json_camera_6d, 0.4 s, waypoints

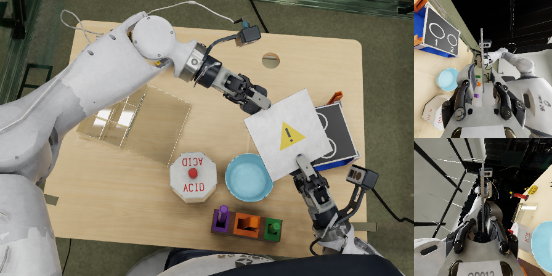R 186 40 836, -43 -89 -14, -14 -9 99, 4. L 112 -67 813, 87 47 17, 14 10 -99, 31. Camera 1030, 0 -29 -96
{"right": {"position": [0.186, 0.040, 0.836], "rotation": [0.892, -0.443, 0.086, -0.140, -0.092, 0.986], "gripper": 0.004}, "left": {"position": [0.112, -0.067, 0.813], "rotation": [0.475, -0.880, -0.018, 0.139, 0.095, -0.986], "gripper": 0.031}}

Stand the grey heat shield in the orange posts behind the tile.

{"right": {"position": [0.186, 0.040, 0.836], "rotation": [0.892, -0.444, 0.086, -0.141, -0.091, 0.986], "gripper": 0.000}, "left": {"position": [0.142, -0.049, 0.821], "rotation": [0.468, -0.883, -0.016, 0.142, 0.094, -0.985], "gripper": 0.032}}
